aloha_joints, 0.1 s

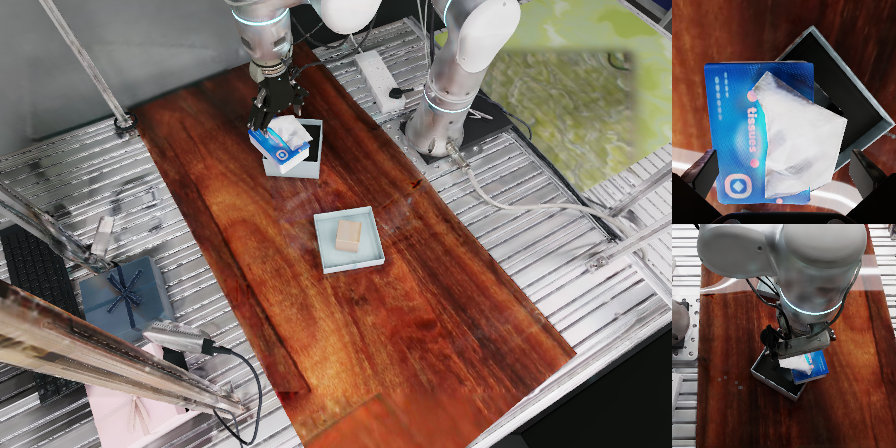R joints -10 -4 7 135 0 47 73, 404 -125 145, -3 0 -100, -97 -26 3, 95. Camera 610 508 893, -23 -39 -89, -88 47 3
[-0.174, -0.074, 0.129, 2.354, -0.004, 0.825, 1.274, 0.99]

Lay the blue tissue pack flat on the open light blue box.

[-0.203, 0.086, 0.146, 2.328, 0.021, 0.667, 1.246, 1.00]
